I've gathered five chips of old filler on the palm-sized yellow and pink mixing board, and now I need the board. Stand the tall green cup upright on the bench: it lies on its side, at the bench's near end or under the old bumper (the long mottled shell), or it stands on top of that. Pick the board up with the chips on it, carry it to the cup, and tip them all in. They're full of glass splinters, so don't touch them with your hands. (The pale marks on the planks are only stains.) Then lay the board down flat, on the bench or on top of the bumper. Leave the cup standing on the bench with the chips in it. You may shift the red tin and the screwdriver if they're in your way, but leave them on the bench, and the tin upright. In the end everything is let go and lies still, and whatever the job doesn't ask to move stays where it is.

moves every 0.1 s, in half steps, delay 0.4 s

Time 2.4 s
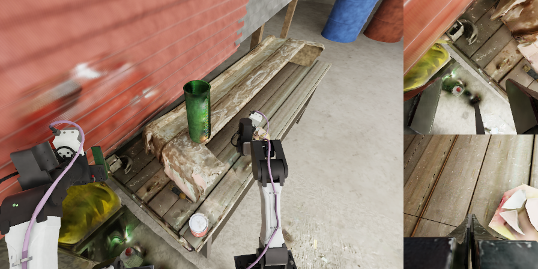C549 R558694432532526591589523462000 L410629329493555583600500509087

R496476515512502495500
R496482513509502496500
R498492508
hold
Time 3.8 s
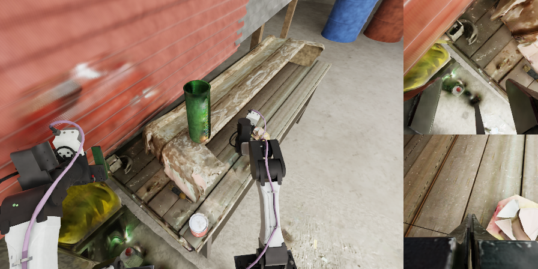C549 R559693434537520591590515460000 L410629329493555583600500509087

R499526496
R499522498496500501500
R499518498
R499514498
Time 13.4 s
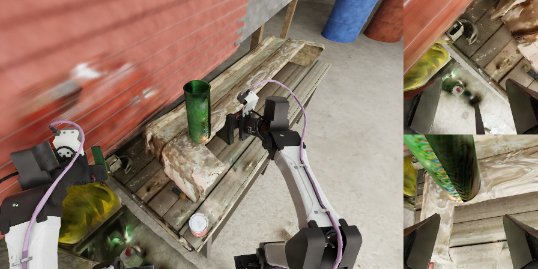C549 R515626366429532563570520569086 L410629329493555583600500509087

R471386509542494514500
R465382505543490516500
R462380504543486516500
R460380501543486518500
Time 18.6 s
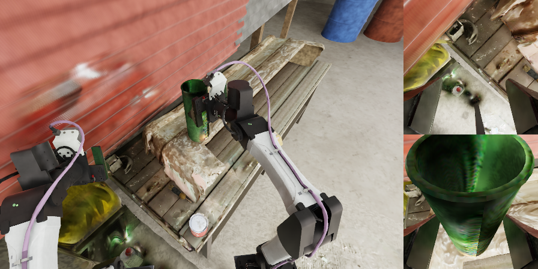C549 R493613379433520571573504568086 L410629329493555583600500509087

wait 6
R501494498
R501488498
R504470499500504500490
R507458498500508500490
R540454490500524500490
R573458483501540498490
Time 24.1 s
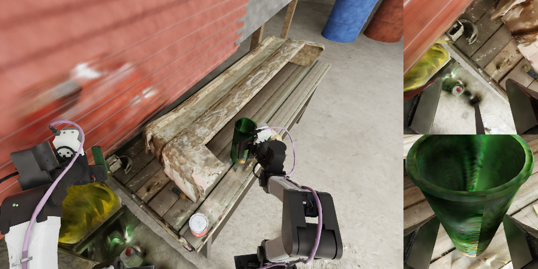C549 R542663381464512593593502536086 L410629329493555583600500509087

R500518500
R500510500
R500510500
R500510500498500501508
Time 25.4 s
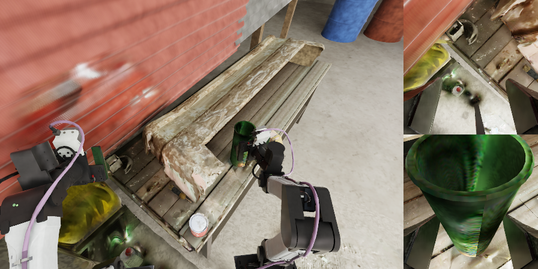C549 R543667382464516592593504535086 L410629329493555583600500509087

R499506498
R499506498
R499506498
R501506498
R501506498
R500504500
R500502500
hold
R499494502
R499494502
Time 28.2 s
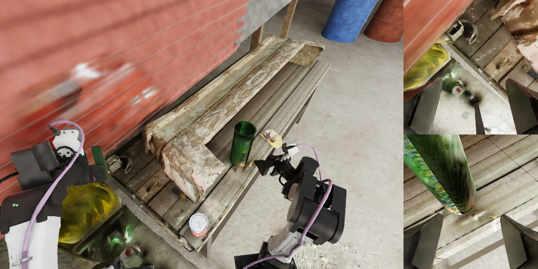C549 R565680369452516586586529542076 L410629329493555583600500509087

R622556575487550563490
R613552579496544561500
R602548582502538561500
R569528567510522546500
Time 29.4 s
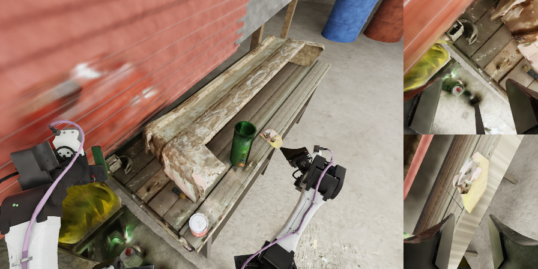C549 R601700396476503597555583511046 L410629329493555583600500509087

R504510499
R504504501
R504500501
hold
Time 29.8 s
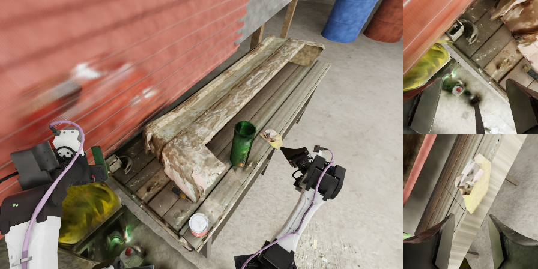C549 R601700396477502597554583512046 L410629329493555583600500509087

hold
hold
R501502502498500508500
R501502504496500515500
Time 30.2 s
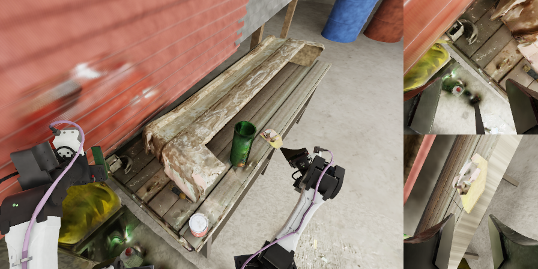C549 R602701396478502597554583511046 L410629329493555583600500509087

R499506510492498537495
R498510514487498555495
R495516519482496574494
R492516521479494585500
R488512528481494578493
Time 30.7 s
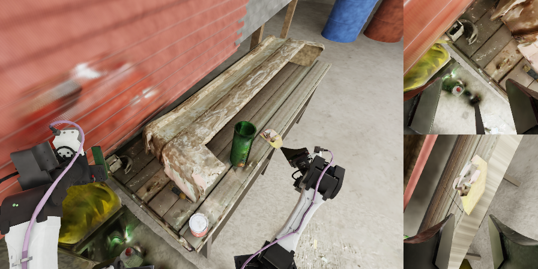C549 R602701397478501598551585511045 L410629329493555583600500509087

R483510531482494566494
R478506535486494544491
R474506541488496528495
R476510535490496520500
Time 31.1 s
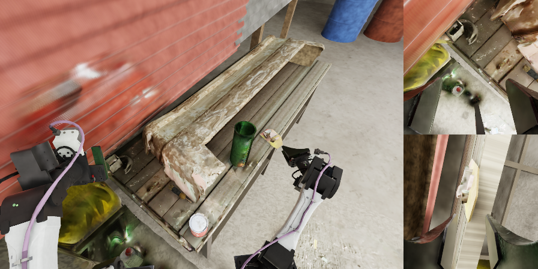C549 R604703400478500598522597505037 L410629329493555583600500509087

R480516528490498514500
R486522515489498511489
R489520509489498509489
R488518507490498508493
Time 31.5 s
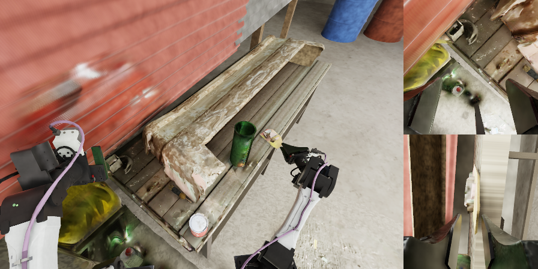C549 R603701405477497597504600504027 L410629329493555583600500509087

R488514507492498508500
R488514507492498508500
R488514507492498506500
R488512505493498504494
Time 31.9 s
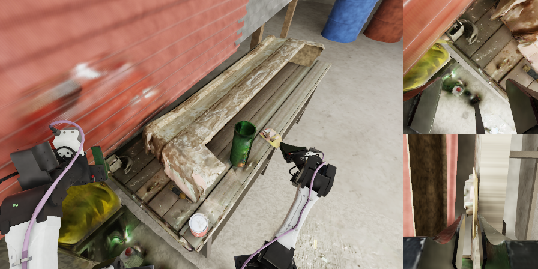C549 R602702407477498597501600503017 L410629329493555583600500509087

R491510504495498503494
R496506501
hold
hold
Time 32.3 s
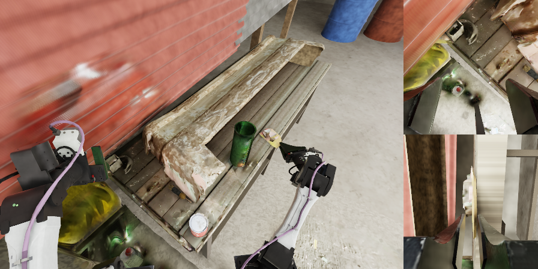C549 R602703407477499597499600501016 L410629329493555583600500509087

hold
hold
hold
hold
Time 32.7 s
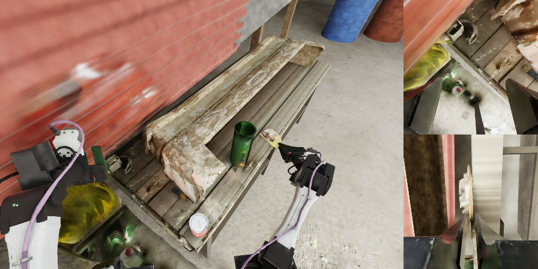C549 R601704408476501597498600499011 L410629329493555583600500509087

hold
hold
R501498498500500500495
R500498500500500500495
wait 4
R500498500500500500495
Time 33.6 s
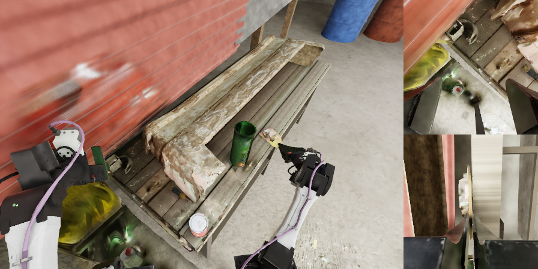C549 R601704408476501597498600498005 L410629329493555583600500509087

R500500500500500500495
hold
hold
hold
hold
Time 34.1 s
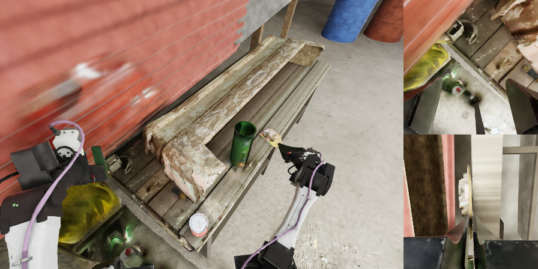C549 R601704408476501597498600498004 L410629329493555583600500509087

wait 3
R501494498
R501490498
R504470495500502500496
R504450493500506500496
R501416482500512500496
R499382475501516498496
R494356467505516495496
R491338466511514491496
R484342460513510491496
R477356456510508492496
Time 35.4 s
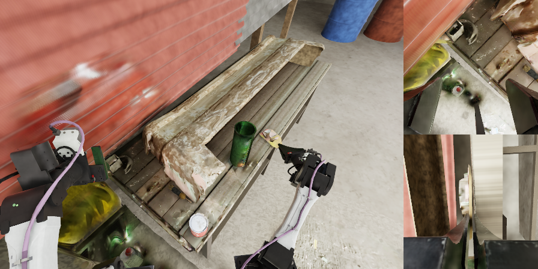C549 R600702405479504598495600494004 L410629329493555583600500509087

R472368453508508494496
R468372450505510495496
R466370449505510495496
R464370449507510496496
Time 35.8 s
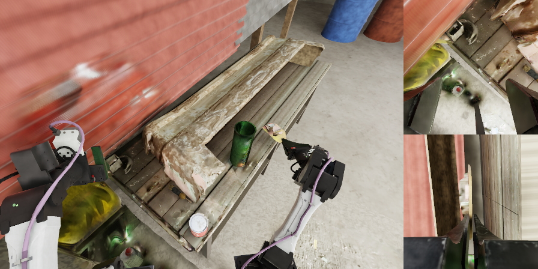C549 R597683399485504599496600495004 L410629329493555583600500509087

R459376445507508496496
R456386442505508497496
R449398436
R444404433502502499496
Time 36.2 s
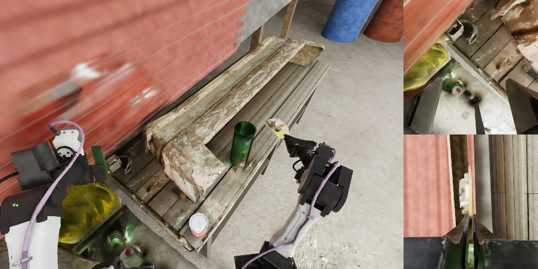C549 R593665391490504599496600496004 L410629329493555583600500509087

R433418428502494499496
R426430424502490501496
R416450421502482501496
R406464418502476501496
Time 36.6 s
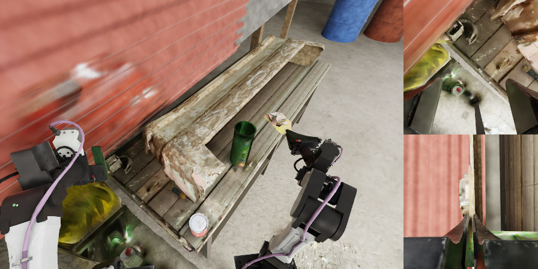C549 R587649382493502600497600498004 L410629329493555583600500509087

R401484421502472501496
R401498423500468500496
R419504440502472501496
R438502454502476499497
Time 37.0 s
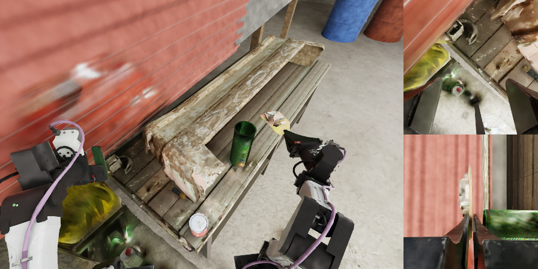C549 R578638371491501600498600499004 L410629329493555583600500509087

R457496469505484497496
R468490479505488497496
R474484482507490496496
R477482485507490496496
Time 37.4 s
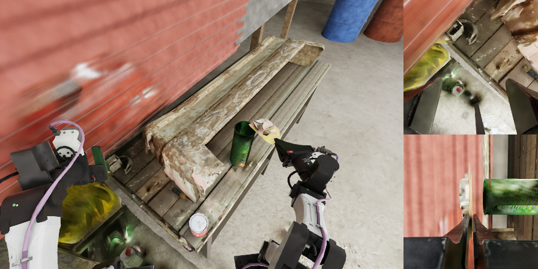C549 R567639362481502598497600497004 L410629329493555583600500509087

R477482485507492496496
R479482486507492496496
R481484486507492496497
R488490492505494497496
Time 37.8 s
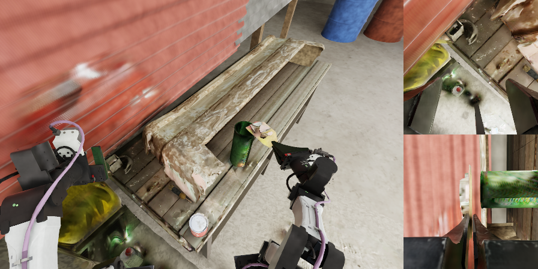C549 R565641361479503598496600496004 L410629329493555583600500509087

R495496496
R498496499
R500496500
R502496501
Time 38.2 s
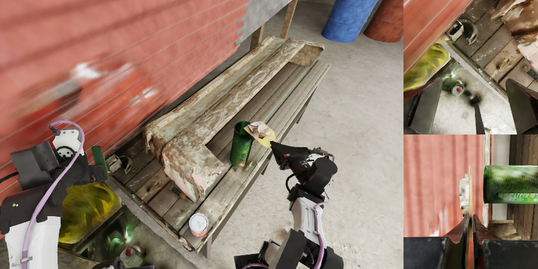C549 R562639359476502597497600498004 L410629329493555583600500509087

R502494501
R502494501
R502496501
hold
hold
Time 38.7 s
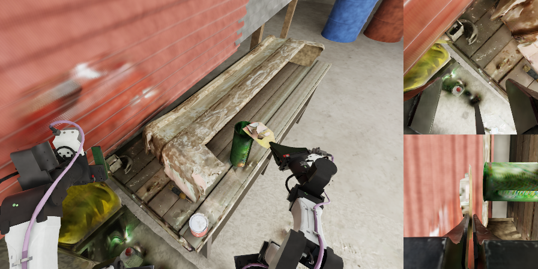C549 R562639359474501597497600498004 L410629329493555583600500509087

hold
hold
hold
R502500501496502499497
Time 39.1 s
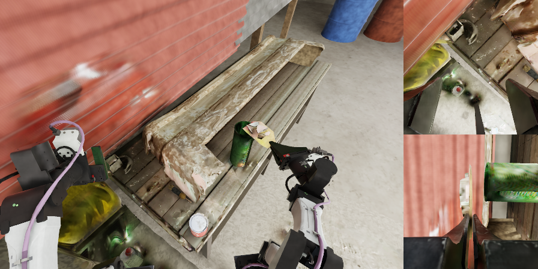C549 R562638359474500597498600499004 L410629329493555583600500509087

R502500501494502498497
R500498500488502492497
R500496500480502488497
R500490500476502483497
R499492502472500482497
R498500501468502481497
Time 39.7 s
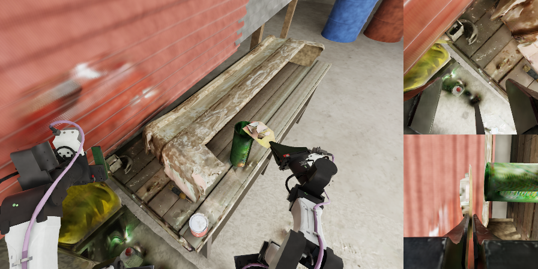C549 R562639359474501597499600498004 L410629329493555583600500509087

R499508502465504482497
R498508501463504484497
R499504502463504484497
R499500504465504484497
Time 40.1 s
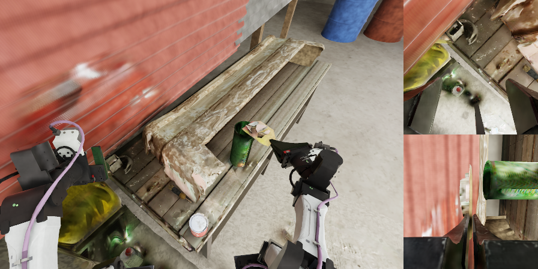C549 R561635359474510596507599491004 L410629329493555583600500509087

R501506504463504484497
R500514506461504485497
R501512504461504485497
R499510504461504483497
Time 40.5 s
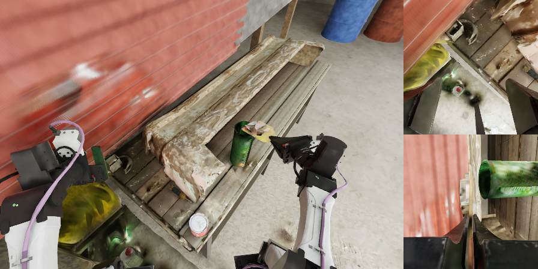C549 R560631359476523594517597480004 L410629329493555583600500509087

R499510504461504483497
R497510503461504483497
R499510504461504483497
R498512501461504483497
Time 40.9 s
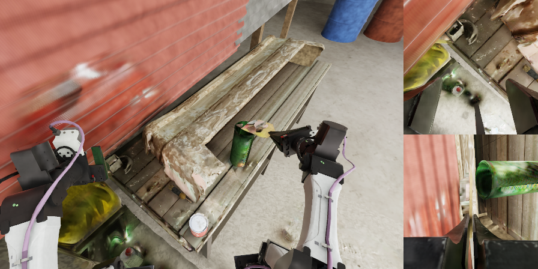C549 R559627361479537590525592468004 L410629329493555583600500509087

R498512501462504481497
R498512499462504481497
R498514499462504481497
R500516500462506481497
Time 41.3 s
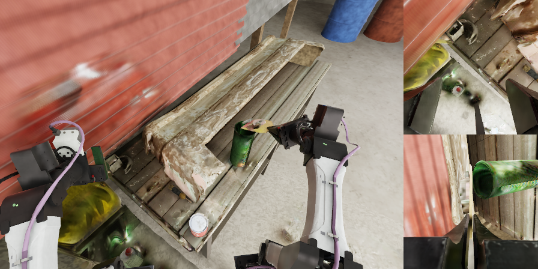C549 R557624364482549585532585458004 L410629329493555583600500509087

R498518499460504481497
R499518498460504481497
R499522496460504481497
R503530488464504486497
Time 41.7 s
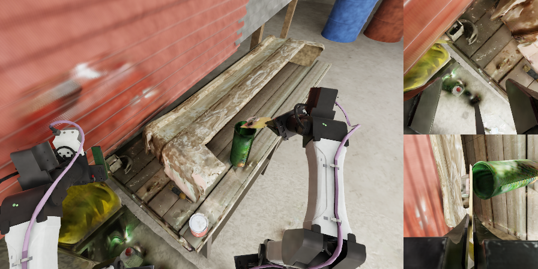C549 R556620367487560579539576448004 L410629329493555583600500509087

R505534483468504489497
R508536479474504491497
R507530483477502492497
R506528485481502495497
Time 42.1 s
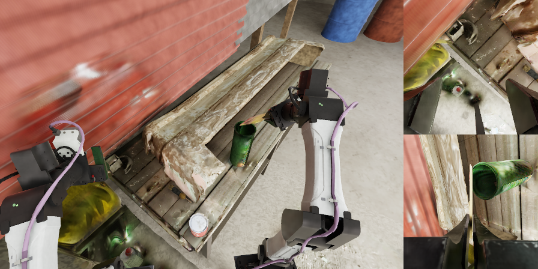C549 R553617370492568573545567441004 L410629329493555583600500509087

R505526489485502496497
R505526491485500496497
R505526491485500496497
R504522493487500496497
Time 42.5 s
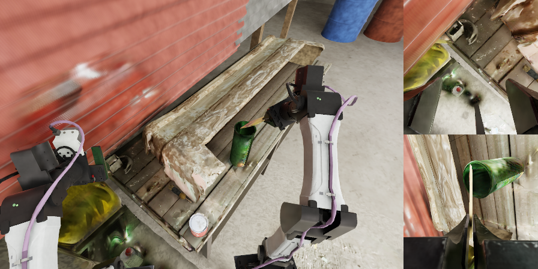C549 R554618369495573568546562437004 L410629329493555583600500509087

R502514494492500498497
R499506496
R501498498
hold
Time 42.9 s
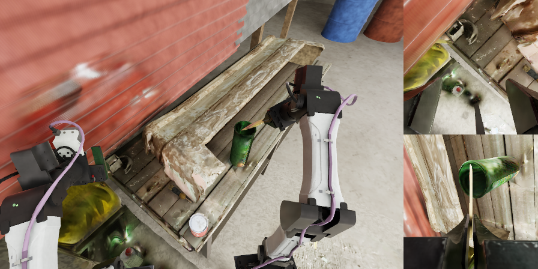C549 R554620369496576565546559434004 L410629329493555583600500509087

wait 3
R503490497
R504482493
R507474491505506518497
R510476494508514538497
R519496514512524568497
R524506532520532593497
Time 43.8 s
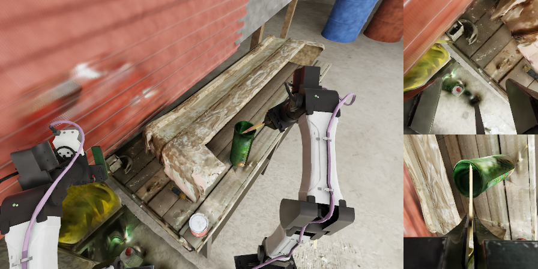C549 R554621368497578563547557432004 L410629329493555583600500509087

R536522564532534602497
R549520594545532601497
R562540606546524589497
R572564607540516580497
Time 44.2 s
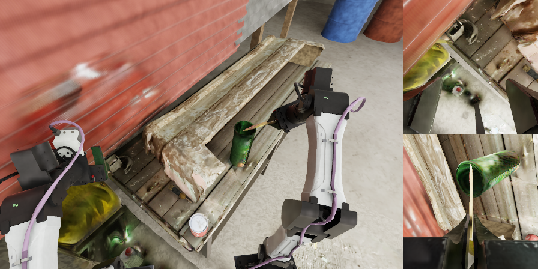C549 R558622367490577564531563429004 L410629329493555583600500509087

R570592598536504566497
R568616591532496557497
R560634575532488542496
R555636563536482528496
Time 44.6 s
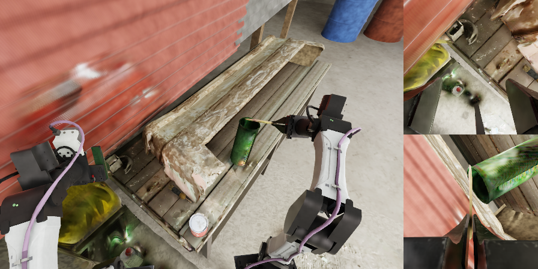C549 R568633377473558577484576437004 L410629329493555583600500509087

R552620552553478504496
R552606545564476486496
R547598534575476467496
R543596524581478454496
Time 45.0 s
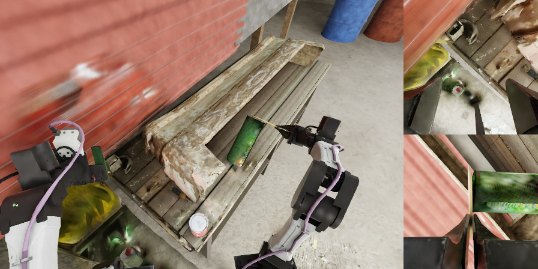C549 R580656392462542583462574445004 L410629329493555583600500509087

R535590516586480443496
R530582512591482434496
R516556502573484445496
R508538494554488461496
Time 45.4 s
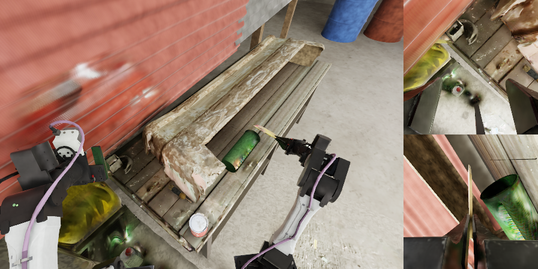C549 R587683400457526587467585458004 L410629329493555583600500509087

R504510487536490475496
R504512487523494484496
R504510485515496490496
R504510485510496492496
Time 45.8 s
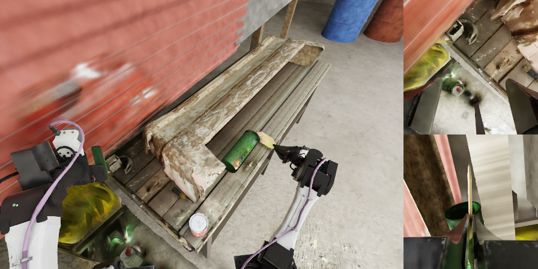C549 R591701404455508589488598485004 L410629329493555583600500509087

R506510485508496494496
R506508487507496496496
R506510487507496496496
R506510485505498495496
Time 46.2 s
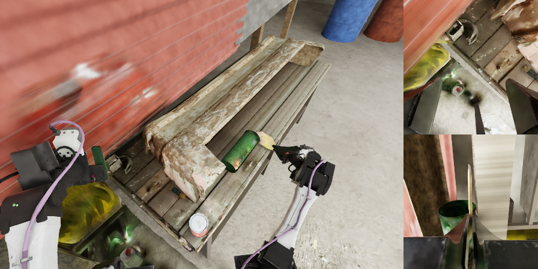C549 R591702404454502589495600495004 L410629329493555583600500509087

R504510485505498497496
R504508487
R501508490
R498506493
